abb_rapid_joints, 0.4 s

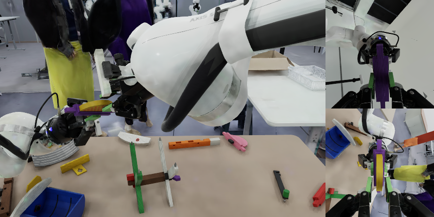R joints 69 -11 -14 -127 41 171 -111, 415 118 340, 36 76 -54, 60 26 76, 27. L joints -14 25 18 -119 -95 42 21, 444 166 301, -35 -76 55, 60 26 75, 26. Camera -90 -28 567, 90 3 -44, 3 -100 -2
T_ROB_R: MoveAbsJ [68.7,-10.8,-14.1,-127.3,40.7,171.5,-111.3], vmax, fine, tool0;
T_ROB_R: g_MoveTo 26.8;
T_ROB_L: MoveAbsJ [-14.4,24.8,17.6,-119.1,-95.2,42.1,20.6], vmax, fine, tool0;
T_ROB_L: g_MoveTo 26.0;

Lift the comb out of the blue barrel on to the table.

T_ROB_R: MoveAbsJ [70.1,-8.9,-15.2,-125.8,43.7,171.7,-113.9], vmax, fine, tool0;
T_ROB_R: g_MoveTo 26.7;
T_ROB_L: g_MoveTo 0.0;
